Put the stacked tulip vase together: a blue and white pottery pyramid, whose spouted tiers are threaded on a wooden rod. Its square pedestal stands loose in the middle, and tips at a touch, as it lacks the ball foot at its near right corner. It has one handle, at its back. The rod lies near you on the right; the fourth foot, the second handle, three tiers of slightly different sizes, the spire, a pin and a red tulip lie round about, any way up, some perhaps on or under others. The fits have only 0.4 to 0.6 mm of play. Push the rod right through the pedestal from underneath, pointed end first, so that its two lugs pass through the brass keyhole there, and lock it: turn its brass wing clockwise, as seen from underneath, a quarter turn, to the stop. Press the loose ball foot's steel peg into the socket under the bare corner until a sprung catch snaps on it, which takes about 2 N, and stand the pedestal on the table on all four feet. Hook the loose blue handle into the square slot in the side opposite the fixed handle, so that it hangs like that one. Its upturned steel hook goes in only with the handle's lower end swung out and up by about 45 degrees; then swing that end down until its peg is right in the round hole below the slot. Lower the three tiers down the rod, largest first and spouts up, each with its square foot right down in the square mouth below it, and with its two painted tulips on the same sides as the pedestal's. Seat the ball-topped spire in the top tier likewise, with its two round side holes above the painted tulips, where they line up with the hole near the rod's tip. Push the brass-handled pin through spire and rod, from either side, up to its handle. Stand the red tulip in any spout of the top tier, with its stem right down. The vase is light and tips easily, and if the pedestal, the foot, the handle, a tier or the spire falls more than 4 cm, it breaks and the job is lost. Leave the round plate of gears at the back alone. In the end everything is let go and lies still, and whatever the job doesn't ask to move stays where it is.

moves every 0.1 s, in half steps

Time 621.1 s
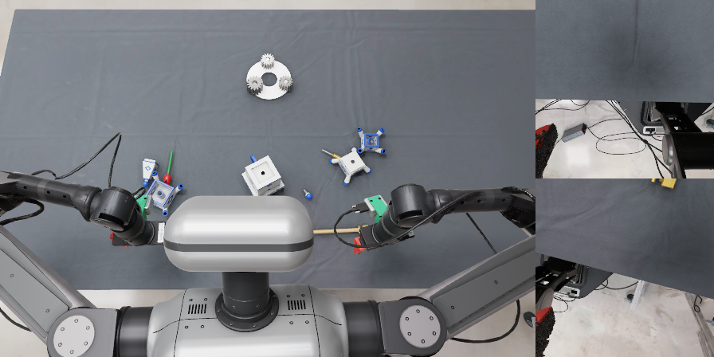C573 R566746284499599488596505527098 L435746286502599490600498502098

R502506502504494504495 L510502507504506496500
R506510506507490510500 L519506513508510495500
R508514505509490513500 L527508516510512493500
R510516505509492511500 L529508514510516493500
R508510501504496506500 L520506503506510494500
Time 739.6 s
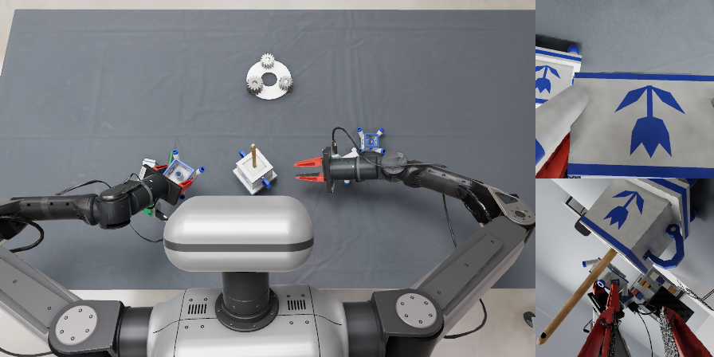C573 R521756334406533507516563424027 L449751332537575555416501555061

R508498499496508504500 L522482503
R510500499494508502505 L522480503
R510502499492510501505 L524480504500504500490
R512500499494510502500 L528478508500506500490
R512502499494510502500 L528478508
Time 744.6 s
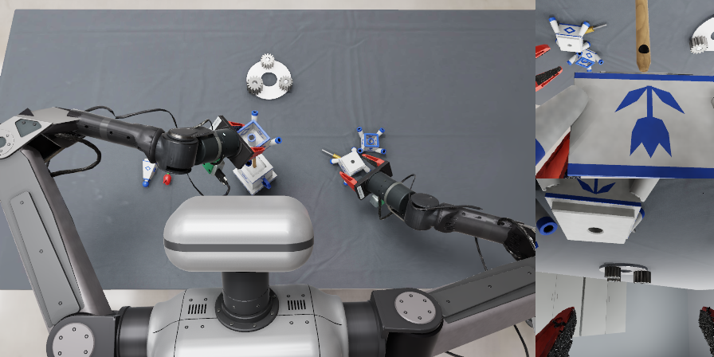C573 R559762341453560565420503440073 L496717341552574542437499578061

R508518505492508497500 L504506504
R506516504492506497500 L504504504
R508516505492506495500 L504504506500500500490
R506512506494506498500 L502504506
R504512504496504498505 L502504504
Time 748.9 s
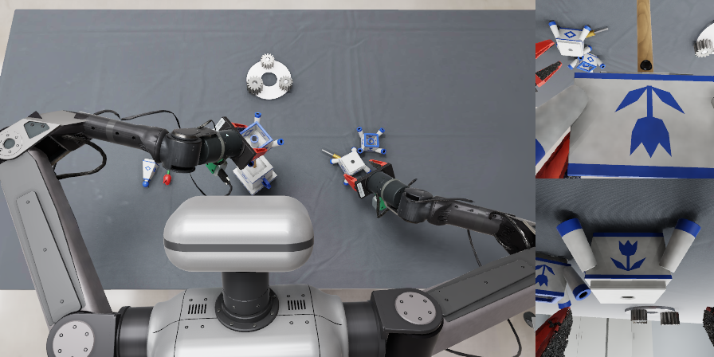C573 R565772342467573559413500451077 L497722342553574541439500579061

L498504502
L498504502
L498506502
L498506502
L498506500
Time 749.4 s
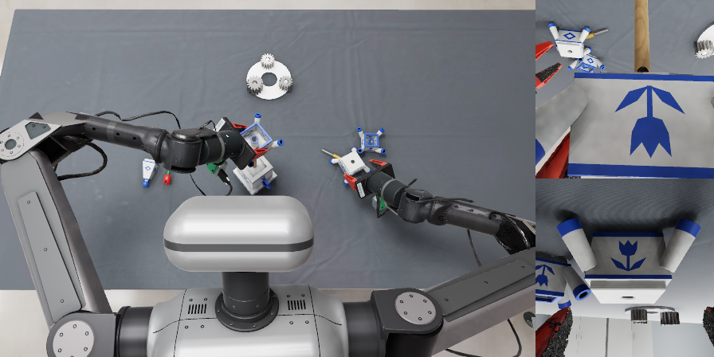C573 R565772342467573559413500451077 L497723343553574541439500579061

L498506500
L498506500
L498506500
hold
hold
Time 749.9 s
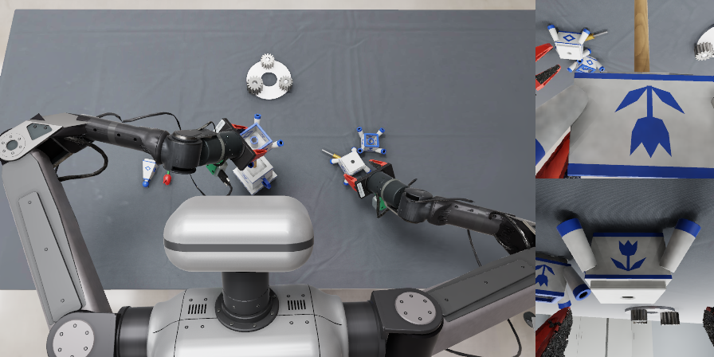C573 R565772342467573559413500451077 L497724343553574541439500579061

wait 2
L498512500
L498522500
L498532500
L500532500
L500532498
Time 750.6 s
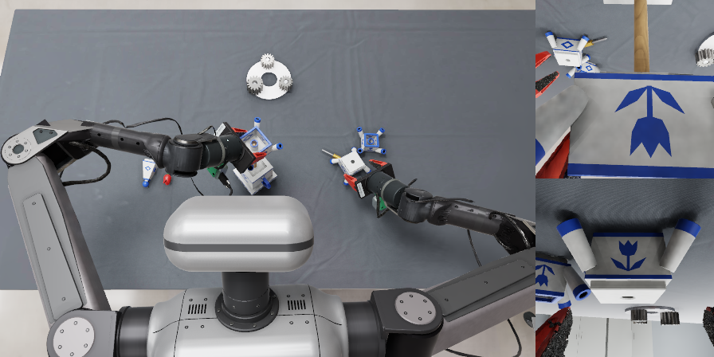C573 R565772342467573559413500451077 L497730343554574541439500579061

L500530498
L500532500
L500526500
L500526498
L500528498
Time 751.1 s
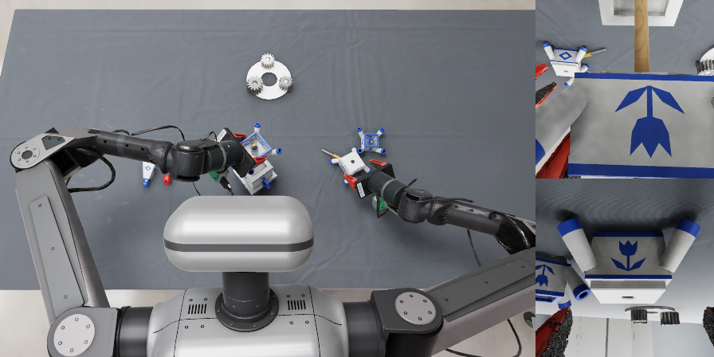C573 R565772342467573559413500451077 L497736343554574541439500579061

L500532498
L500532498
L500532498
L502532498
L502530498
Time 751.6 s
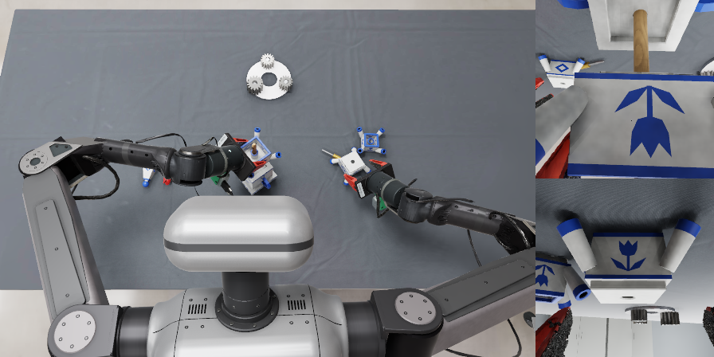C573 R565772342467573559413500451077 L497744343553574542438500579061

L502524498
L500522498
L502520498
L502520498
L502518498
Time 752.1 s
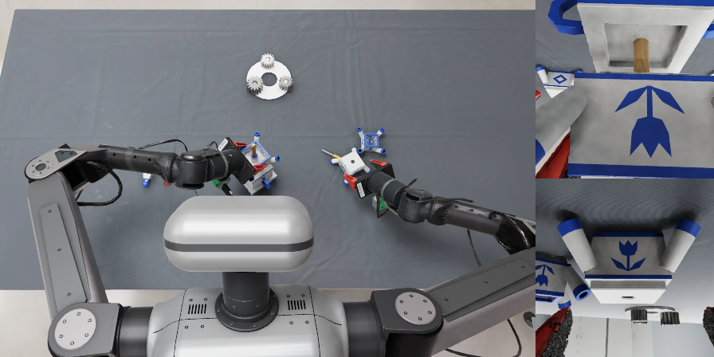C573 R565772342467573559413500451077 L497750343553574542438500579061

L502516498
L502514498
L502512498
L502512498
L502510498
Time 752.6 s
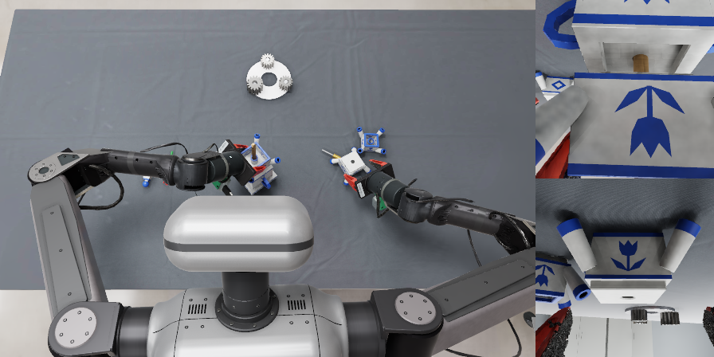C573 R565772342467573559413500451077 L497753343553574542438500579061

L502508498
L502508498
L502508498
L502506498
L502506498
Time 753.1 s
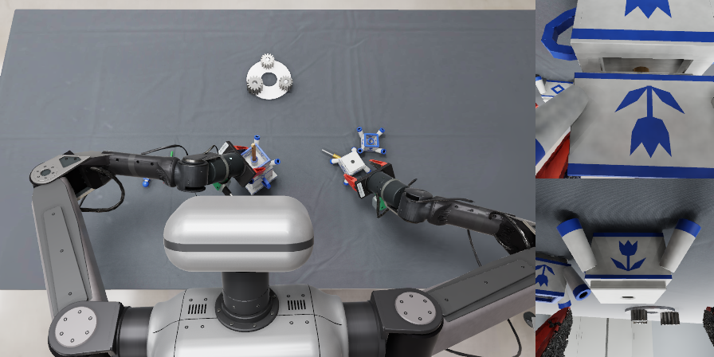C573 R565772342467573559413500451077 L497755343553574542438500579061

L504504498
L504504498
L504504498
L502504498
L502504498
